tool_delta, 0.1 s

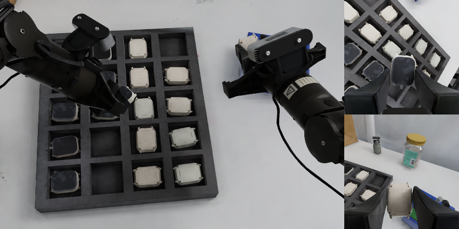R 156 534 367, -31 42 85, 91 -11 39, 37. L -71 588 295, 51 85 7, 66 -34 -67, 38. Camera 724, 4 91 41, 100 -5 0

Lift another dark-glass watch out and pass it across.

R497417503525481499489 L541497483488513447489
